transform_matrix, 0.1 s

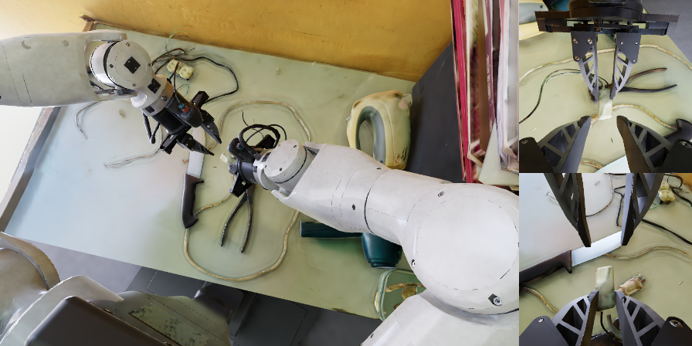R 350 77 102, 8 60 -79, 99 -12 0, 18. L 359 136 142, -7 -61 -79, -99 11 0, 28. Camera 174 -69 842, 24 11 -97, 42 -91 0
right matrix: 0.096 0.992 0.075 0.350 0.787 -0.122 0.605 0.077 0.609 0.001 -0.793 0.102; gripper: 0.018
left matrix: -0.086 -0.994 -0.068 0.359 -0.783 0.109 -0.612 0.136 0.616 0.001 -0.788 0.142; gripper: 0.028

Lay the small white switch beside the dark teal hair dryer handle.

right matrix: 0.097 0.992 0.075 0.350 0.787 -0.123 0.605 0.077 0.609 0.000 -0.793 0.102; gripper: 0.000
left matrix: -0.089 -0.994 -0.065 0.359 -0.782 0.111 -0.614 0.136 0.617 -0.004 -0.787 0.147
